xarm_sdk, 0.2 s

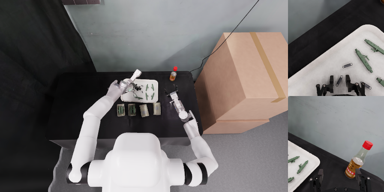R 598 -234 118, 95 30 -10, 32 -88 35, 71. L 663 23 27, 50 -40 -77, -62 -79 0, 27. Camera -4 -22 1184, 45 -1 -90, 1 -100 1
right.set_servo_cartesian([598.3, -234.4, 117.7, 106.3, -68.3, 92.6])
right.set_gripper_position(850)
left.set_servo_cartesian([662.7, 22.6, 26.6, 179.8, -39.8, -37.9])
left.set_gripper_position(325)

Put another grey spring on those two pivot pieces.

left.set_servo_cartesian([663.8, 22.7, 19.2, 179.8, -39.9, -37.8])
left.set_gripper_position(332)
